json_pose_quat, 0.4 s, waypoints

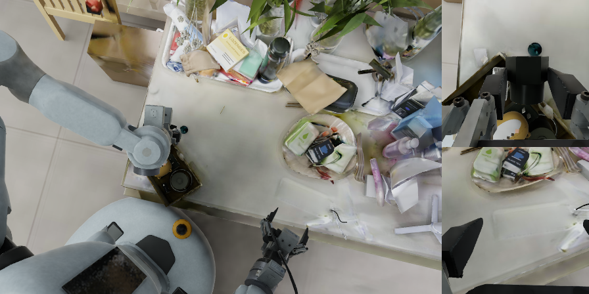R 412 -216 140, 79 12 -59, 16 -99 2, 98. L 349 216 143, 23 19 -96, 62 -79 -1, 41. Camera 324 -27 1220, 9 9 -99, 69 -73 -1
{"right": {"position": [0.412, -0.216, 0.140], "rotation": [0.028, -0.890, -0.077, -0.449], "gripper": 0.098}, "left": {"position": [0.349, 0.216, 0.143], "rotation": [0.052, -0.935, -0.323, -0.141], "gripper": 0.041}}

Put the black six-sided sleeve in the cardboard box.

{"left": {"position": [0.300, 0.230, 0.087], "rotation": [0.047, -0.935, -0.326, -0.130], "gripper": 0.000}}
